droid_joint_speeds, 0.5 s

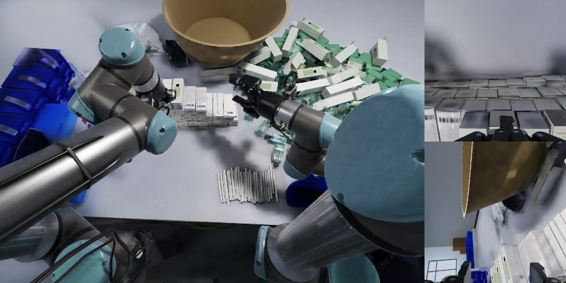R joints 76 -76 144 -217 -31 -117, 497 -48 236, 63 73 -27, -18 -20 -96, 68. L joints 57 -95 123 -130 -82 -33, 483 194 179, 26 1 -97, -2 100 0, 0. Camera 76 1 750, 42 3 -91, 3 -100 -2

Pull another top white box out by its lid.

[0.00, 0.00, 0.00, 0.00, 0.00, 0.00, 0.22, 0.01, 0.09, 0.07, -0.16, 0.00, 0.01, 1.00]
